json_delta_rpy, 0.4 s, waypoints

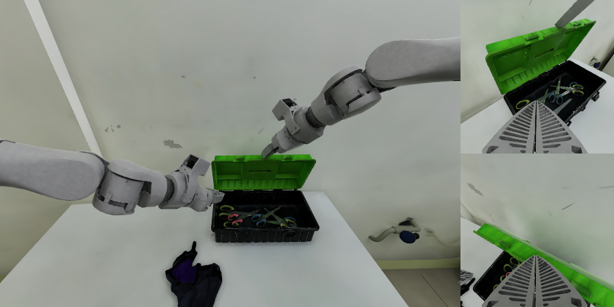R 605 -97 291, 55 34 -76, 52 -85 0, 0. L 504 57 198, 60 -47 -65, -62 -79 0, 0. Base. Camera 46 26 626, 86 0 -50, -1 -100 -1

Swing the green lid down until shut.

{"right": {"position": {"x": -23.1, "y": -1.4, "z": -9.1}, "rotation": {"roll": 1.1, "pitch": -1.5, "yaw": 1.6}}, "left": {"rotation": {"roll": 0.0, "pitch": 0.1, "yaw": 0.0}}, "base": {"forward": 0.0, "left": 0.1, "turn_left": 0.0}}
